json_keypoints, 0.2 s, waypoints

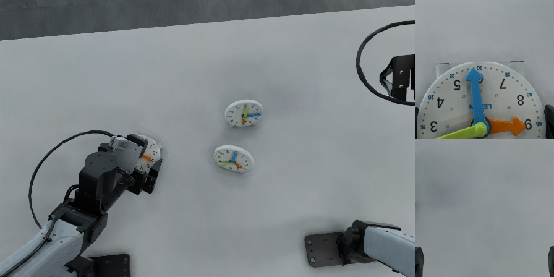R 277 -345 303, 47 0 -88, 1 -100 0, 98. L 256 163 29, 66 -38 -65, -51 -86 -2, 97. Camera 55 20 802, 28 -3 -96, -10 -100 0
{"right": {"points": [220.3, -345.3, 408.4, 276.4, -286.1, 302.3, 277.4, -404.3, 302.7]}, "left": {"points": [176.6, 208.9, 106.9, 226.1, 112.9, 28.3, 285.7, 213.7, 30.1]}}

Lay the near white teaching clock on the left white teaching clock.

{"right": {"points": [220.3, -345.3, 408.4, 276.4, -286.1, 302.4, 277.4, -404.3, 302.8]}, "left": {"points": [172.7, 210.7, 125.4, 227.0, 111.8, 53.7, 287.0, 213.6, 56.0]}}
